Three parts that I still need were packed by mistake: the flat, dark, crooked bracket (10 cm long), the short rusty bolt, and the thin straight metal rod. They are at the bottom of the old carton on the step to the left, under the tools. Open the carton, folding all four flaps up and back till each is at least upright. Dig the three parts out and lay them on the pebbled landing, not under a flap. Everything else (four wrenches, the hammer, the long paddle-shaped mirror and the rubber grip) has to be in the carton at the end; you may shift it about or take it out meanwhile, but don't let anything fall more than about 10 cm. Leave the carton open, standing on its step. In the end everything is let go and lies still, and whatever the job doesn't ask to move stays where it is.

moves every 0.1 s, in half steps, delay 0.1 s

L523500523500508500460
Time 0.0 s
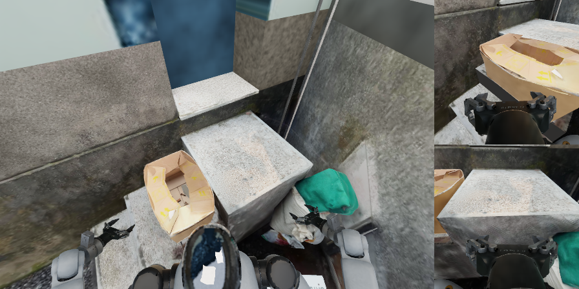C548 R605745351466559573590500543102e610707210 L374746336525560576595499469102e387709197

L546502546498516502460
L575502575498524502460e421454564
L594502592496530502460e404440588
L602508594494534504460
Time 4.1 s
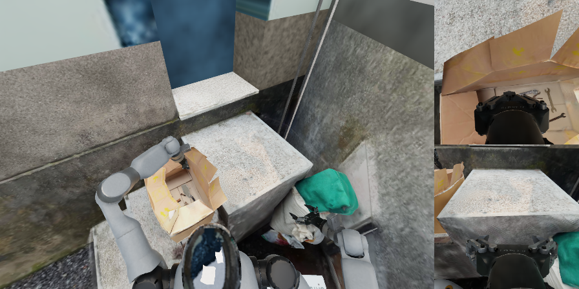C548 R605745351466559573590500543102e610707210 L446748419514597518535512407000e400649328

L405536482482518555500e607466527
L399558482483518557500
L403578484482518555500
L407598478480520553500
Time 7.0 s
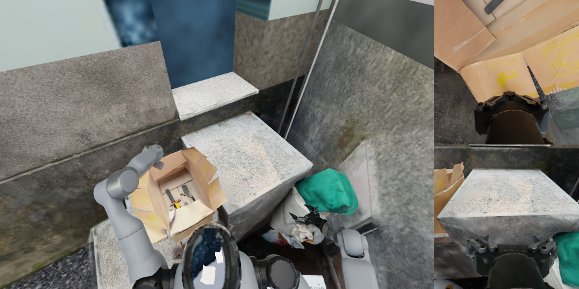C548 R605745351466559573590500543102e610707210 L364744404437578505493501400000e408637324

L618522505502554508500
L632528502500558510500
L632530502502558510500
L619548517502556508500e511508514
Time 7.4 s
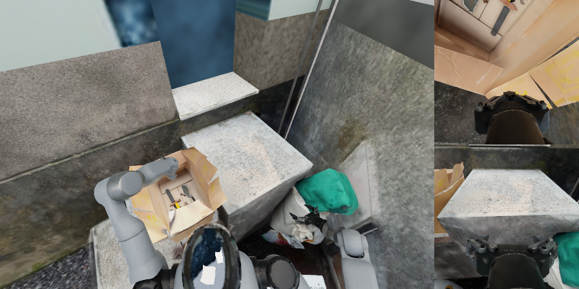C548 R605745351466559573590500543102e610707210 L387747408439573532457503410000e414632322

L607568529500554508500e506532534
L576598545500542506500
L551608558500532506500
L523602567500524504500
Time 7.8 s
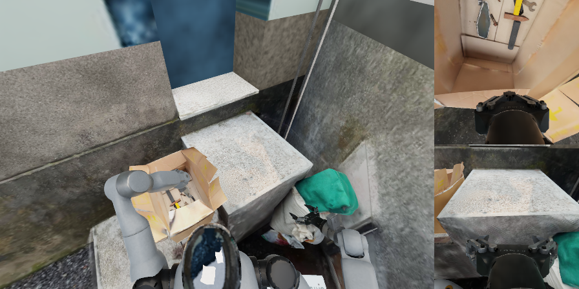C548 R605745351466559573590500543102e610707210 L407762416450569553428501431000e416638328

L509590572502520504500e488590555
L489554567502510504500e476570535
L478528555
L482462545
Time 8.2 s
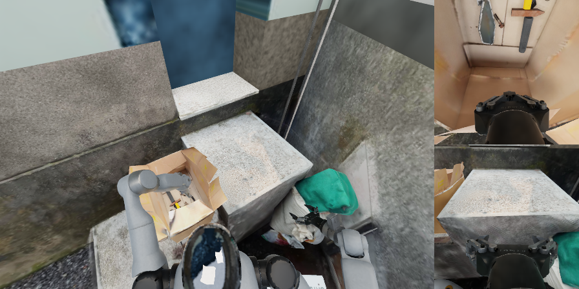C548 R605745351466559573590500543102e610707210 L408777429455567559420499440000e416652338

L487422523
L489392519e468446455
L489392515e464452454
L483396529
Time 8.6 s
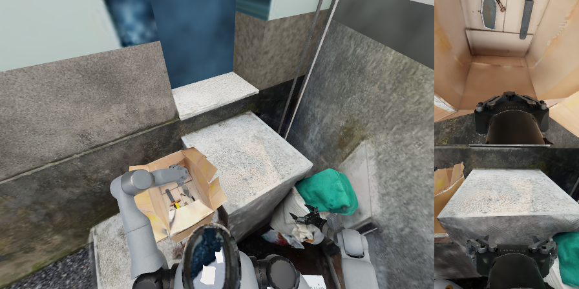C548 R605745351466559573590500543102e610707210 L406762434455567559420499440000e413646333

L478402541
L463412562
L453422574
L444444587e487526513
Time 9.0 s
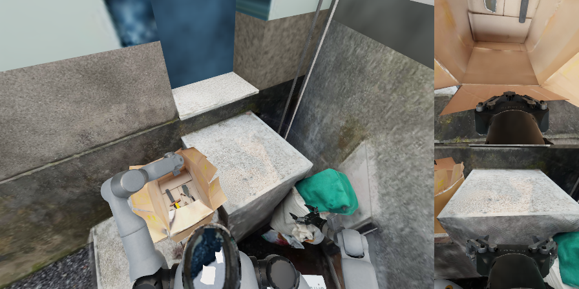C548 R605745351466559573590500543102e610707210 L401744442455568559420499440000e410641329

L438460595e489542527
L436490595
L438504595
L451512574
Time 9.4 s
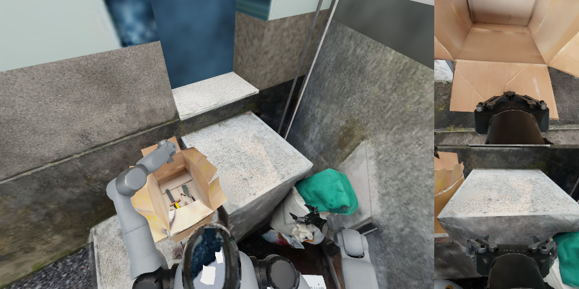C548 R605745351466559573590500543102e610707210 L390740460456568559420499440000e410649334

L460508556
L479500533
L493498512
L500496504
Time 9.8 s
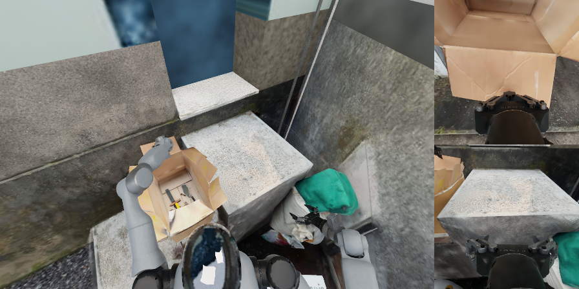C548 R605745351466559573590500543102e610707210 L384742469455567559420499440000e412658339

hold
L515506473492502492500
L528510445485500487500
L540514412477498479500
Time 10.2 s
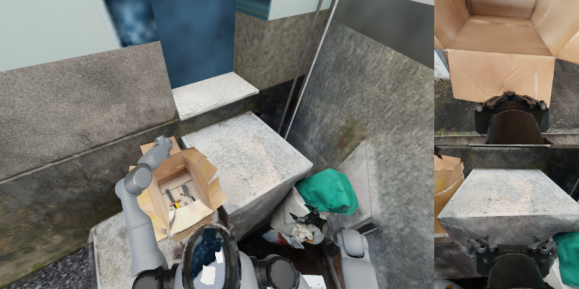C548 R605745351466559573590500543102e610707210 L385742466457571557420500440000e410656338

L555526389469498473500
L559524379467498471500
L561524379467498471500
L561524379467498471500e452490464
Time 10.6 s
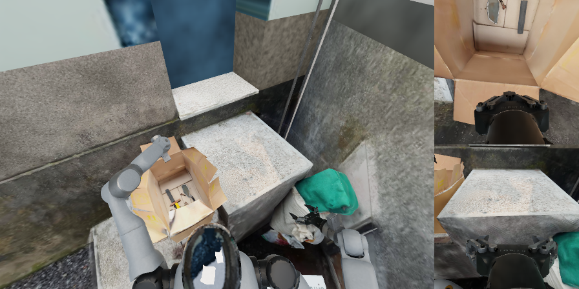C548 R605745351466559573590500543102e610707210 L396746443471588538422501438000e403648330

L559524379467498471500e451500468
L561522381467498469500
L561520381467498469500
L557520381467498471500
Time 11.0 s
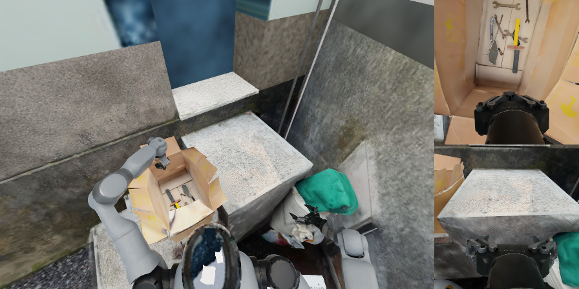C548 R605745351466559573590500543102e610707210 L408751418490598515423502436000e394647323

L557522379467498471500
L559522379467498471500e459520480
L557522379467498471500e459524480
L559530381467498471500
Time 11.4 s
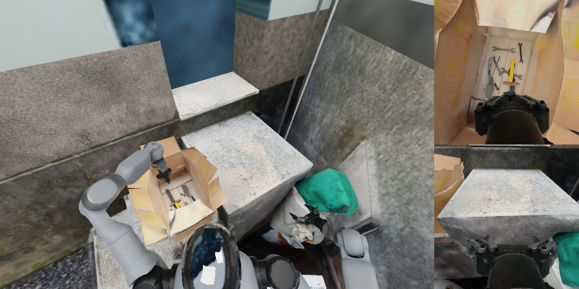C548 R605745351466559573590500543102e610707210 L419755393511599491425502434000e387649319

L557538381465498472500
L551562392467498473500
L548582404471498477500
L544596414473498479500
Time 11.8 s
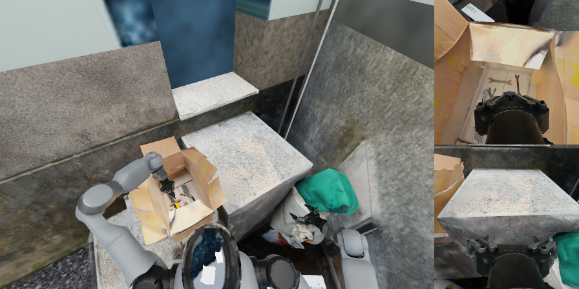C548 R605745351466559573590500543102e610707210 L431765371530590469427501432000e381656318

L541598424477498481500
L533568436483498489500
L529536443490498494500e480532493
L519470469e477502475
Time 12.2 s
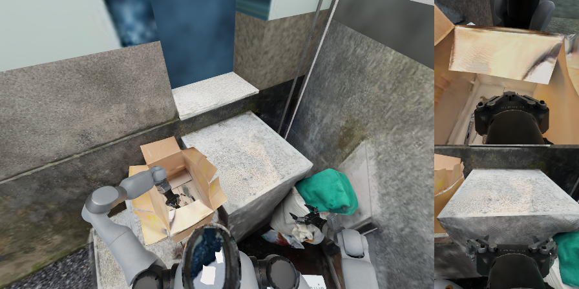C548 R605745351466559573590500543102e610707210 L439780357540582458428500431000e379665321

L509422486
L510392502
L510394492
L521400471
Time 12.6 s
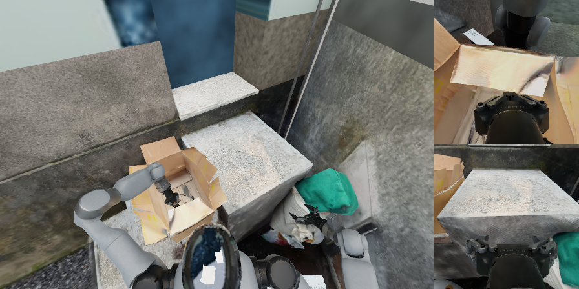C548 R605745351466559573590500543102e610707210 L441765354540581457428499431000e376661314

L530406457
L541420436
L545432426e498450448
L552450412e502450450
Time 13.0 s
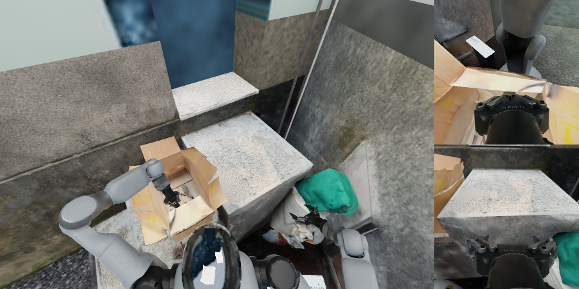C548 R605745351466559573590500543102e610707210 L447747345541581458428500430000e373653305

L552464408
L554490402
L556510401
L542518418
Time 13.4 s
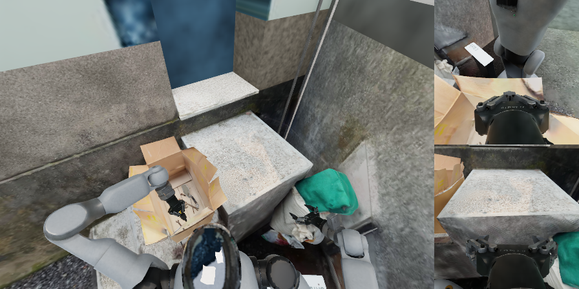C548 R605745351466559573590500543102e610707210 L458742328541581458429500430000e373647296

L529516439e506484492
L515510469e508486496
L503504486
hold
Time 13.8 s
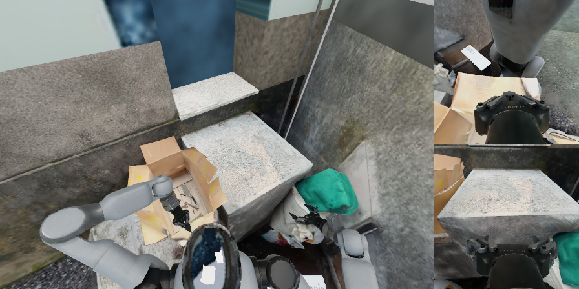C548 R605745351466559573590500543102e610707210 L463744318541581457428500431000e373645294

hold
hold
L483498525502496506526
L468496551506492510526
L450496590513486515521
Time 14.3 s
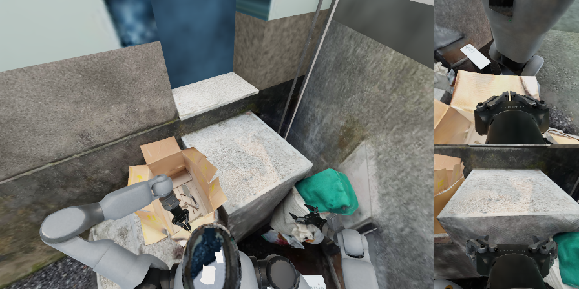C548 R605745351466559573590500543102e610707210 L461744321539582459429499430012e373644294

L437496609515482519506
L435508621515480521500
L439522623515482521500e538478534
L447546618513484519500e540486554
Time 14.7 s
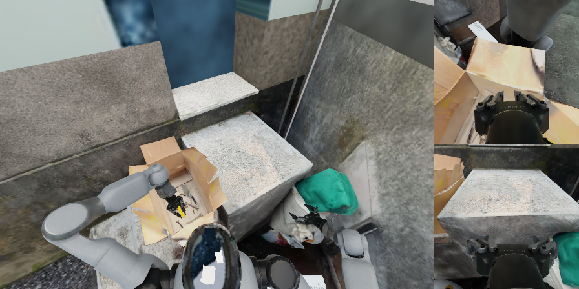C548 R605745351466559573590500543102e610707210 L449745342531590471437497422025e377641297

L455560614511484518500
L461574608509484516500
L463578608509486514500
L463580604509486514500
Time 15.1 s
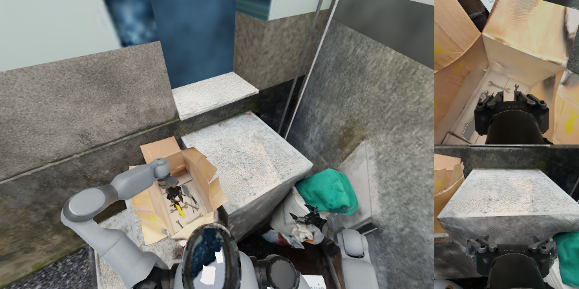C548 R605745351466559573590500543102e610707210 L441758364523596481446496416025e385641309

L465580606511486516500
L465578606511488516500
L465580606509488516500e535558571
L463580608509486516500e535568569
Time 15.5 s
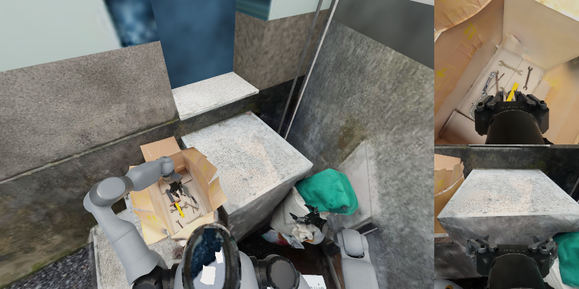C548 R605745351466559573590500543102e610707210 L434774385513599489453497412025e394649324

L469578609511486514500
L469578607511488514500
L467582604511488514500
L475594577508490510500
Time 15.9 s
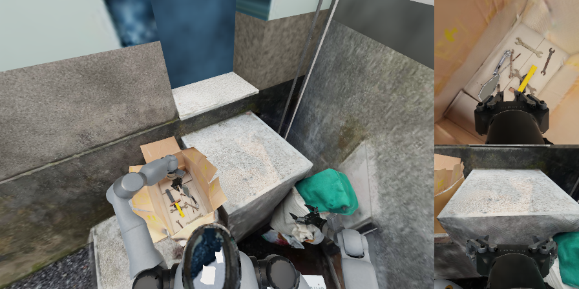C548 R605745351466559573590500543102e610707210 L428791405504600496461498408025e402663337

L482604553506492508500
L489586525
L494562510e505554512
L494526506e494528502
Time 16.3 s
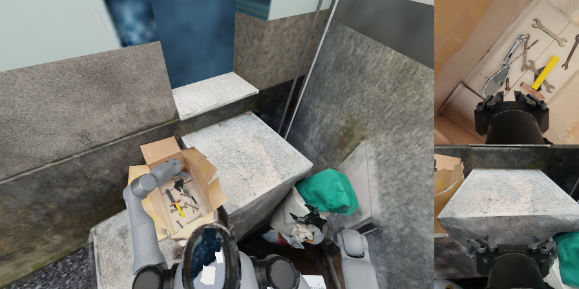C548 R605745351466559573590500543102e610707210 L425809413500600499465499406025e409677344

L502510502
L500498504
hold
hold
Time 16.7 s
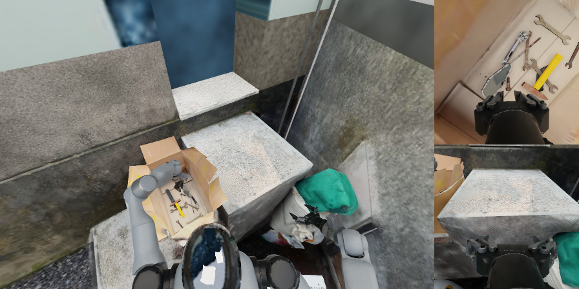C548 R605745351466559573590500543102e610707210 L425811414500600500465500406025e408680344

hold
L502528498500502500492
L504558494500502500492
L505570488498502500494
L504560492
L500548500
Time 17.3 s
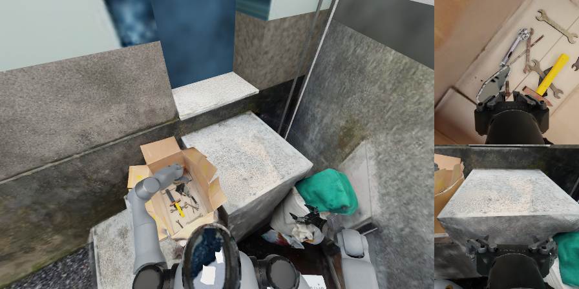C548 R605745351466559573590500543102e610707210 L426821412500600499464499407018e410686346

L498544500
L498524502500500500482
L498508502500500500482
L500500502502500500490
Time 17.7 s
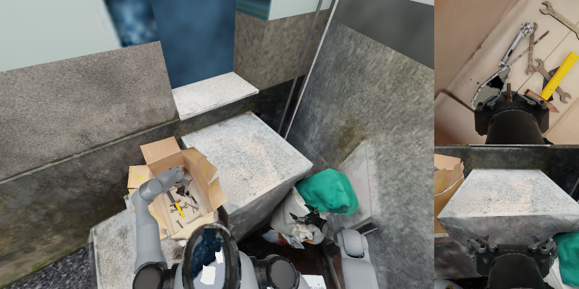C548 R605745351466559573590500543102e610707210 L425828412500600499464499407010e411692346

L502502500500500500492
L500500498500500500492
L500500500500500500492
hold
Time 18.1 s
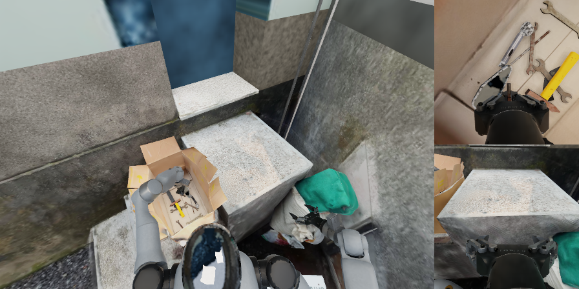C548 R605745351466559573590500543102e610707210 L425828412500600500464500407009e411690346

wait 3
L500468500
L500436500
L508396500502502498492
L516380491502506496492
L535372480506512494492
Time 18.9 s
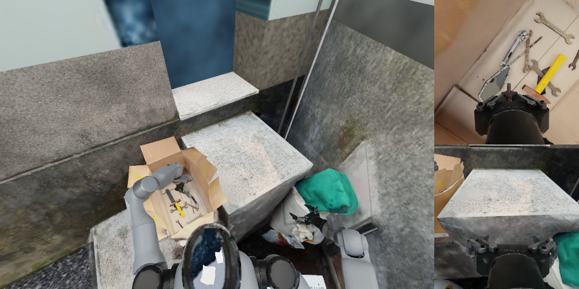C548 R605745351466559573590500543102e610707210 L426813412500600500464500407009e408680344

L549376470508516494492
L558380461506518492492
L558382463506520490492e458428448
L557380465508520490492e457438444
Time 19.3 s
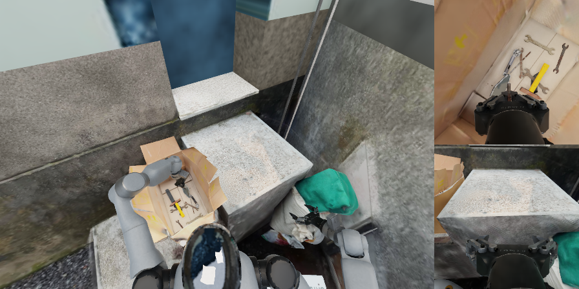C548 R605745351466559573590500543102e610707210 L434787408505600505454507411009e401660335

L561378467508520490492
L561376467510520492492
L557378469510518492492
L559380467508518492492
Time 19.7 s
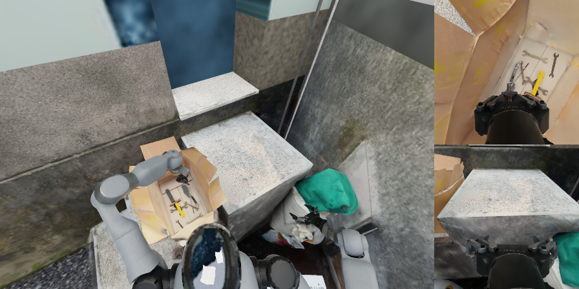C548 R605745351466559573590500543102e610707210 L445762402512599510444515419009e395648324

L563380469508520492492e478468455
L575386471510522490492e482476463
L587394474511522487492
L603410475512522489492
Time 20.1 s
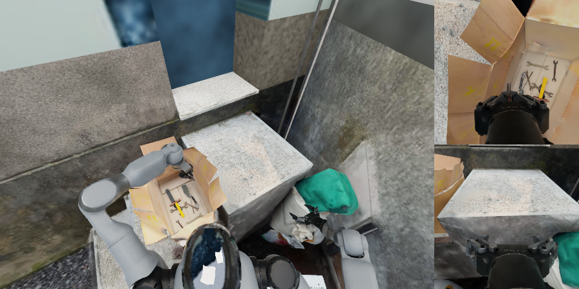C548 R605745351466559573590500543102e610707210 L459738397521597514435524428009e392641316

L611422479512522491492
L625446480510522490492
L631460484510522490492e537494526
L636478486510522492492e546502538
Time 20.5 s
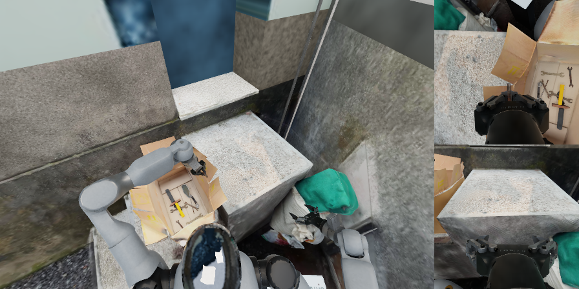C548 R605745351466559573590500543102e610707210 L482724393530594517427534441009e398636316

L638488492510520490492
L636504496508518490492
L634516498508518492492
L624544504508516494492
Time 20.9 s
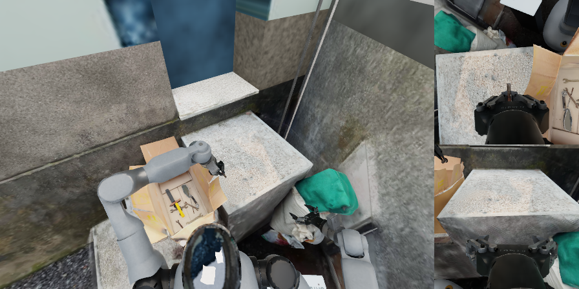C548 R605745351466559573590500543102e610707210 L510723391539590518422543454009e409637325

L617564509508514494492
L593592512504510496492e553566566
L577606515504508496492e545582566
L565620517500506496492
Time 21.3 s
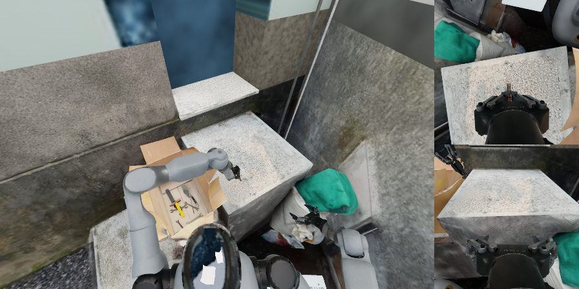C548 R605745351466559573590500543102e610707210 L532738394544588519420548464009e423645336

L559622517500504498492
L543610520502502498492
L537596518e526588537
L529568517e515582529
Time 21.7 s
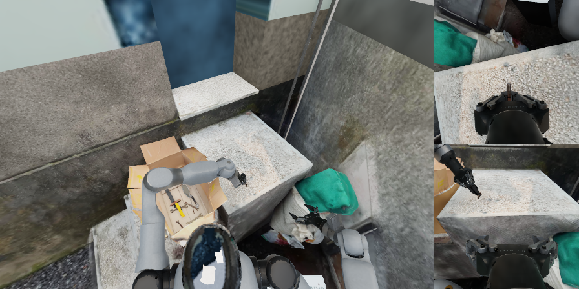C548 R605745351466559573590500543102e610707210 L542761397546587519419549467009e432660345

L528548507
L516516507500500498514
L506504504500500498514
L500500504500500500512e490522504
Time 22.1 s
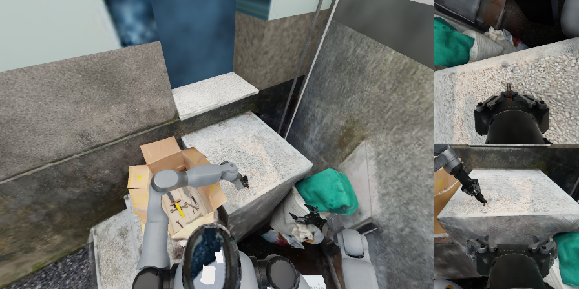C548 R605745351466559573590500543102e610707210 L546769399546587518420550467014e435670348

Le490522504
hold
hold
hold
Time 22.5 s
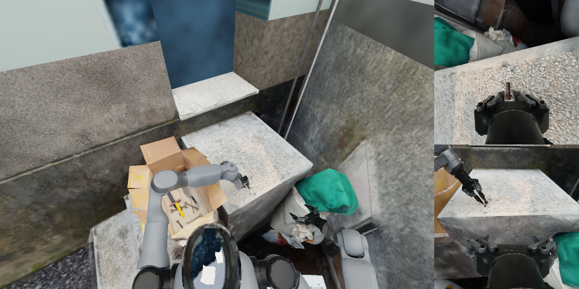C548 R605745351466559573590500543102e610707210 L547769399546587518419549467021e433672349

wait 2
L486472495
L473444487
L463404484500498500500
L457388474498498502500e441458479
L453376476498496502500e439458473
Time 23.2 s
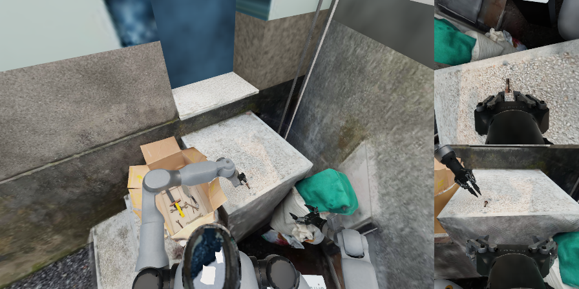C548 R605745351466559573590500543102e610707210 L540756397545588518420548465021e426665346

L453378474498496500500
L435388475498494502500
L417402474496490506500
L397432475492486508500
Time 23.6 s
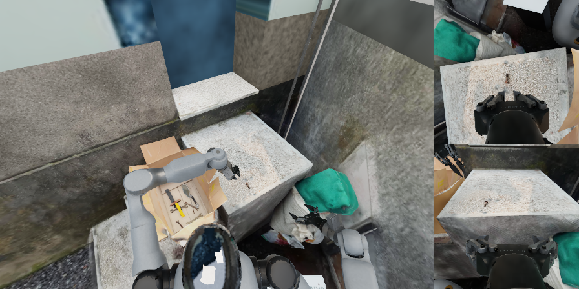C548 R605745351466559573590500543102e610707210 L526733393542589519421546460021e414656339

L385452475492484508500
L373482478490482510500
L371498476490482510500
L371520478488480511500
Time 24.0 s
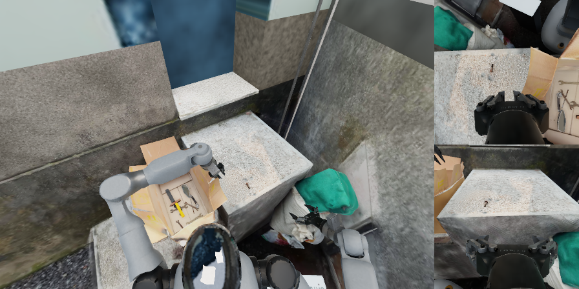C548 R605745351466559573590500543102e610707210 L502724389534592518424538447021e399652329

L371530482489478513500
L381554485489478513500
L387568491489478513500
L402592492487480513500e473510481
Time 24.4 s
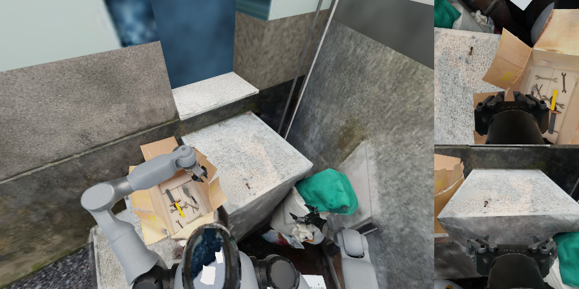C548 R605745351466559573590500543102e610707210 L476731386523596515431528433021e387654322

L414606498489480513500e486512493
L428616503489480513500
L440624507488480511500
L448628510488482509500
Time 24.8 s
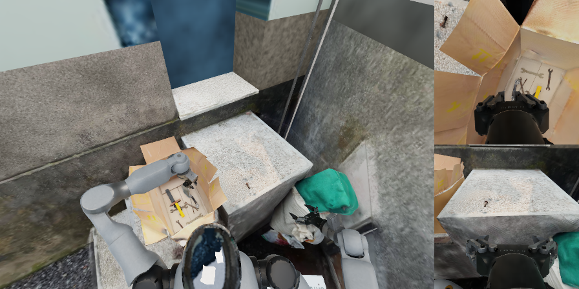C548 R605745351466559573590500543102e610707210 L459753387514599511440517422021e384658321

L452628510490482508500
L452628512490482510500
L452628510490482510500
L453628514490482510500
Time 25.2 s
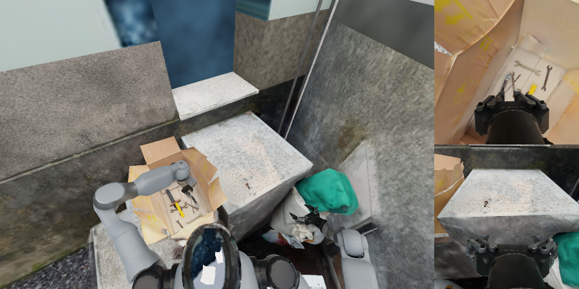C548 R605745351466559573590500543102e610707210 L450779389506600505450508414021e386668328

L452628512490484510500
L466626511494488506500
L476622507496492504500
L488594501
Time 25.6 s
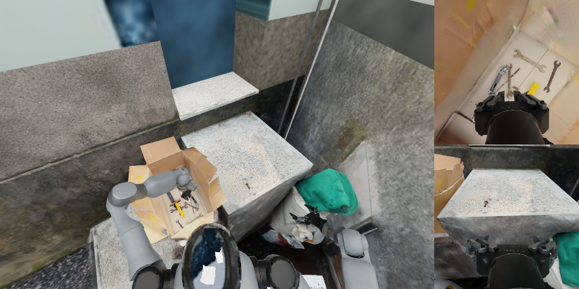C548 R605745351466559573590500543102e610707210 L442804392501600501459501409021e391679335

L496566500
L500530504
L498510500
hold
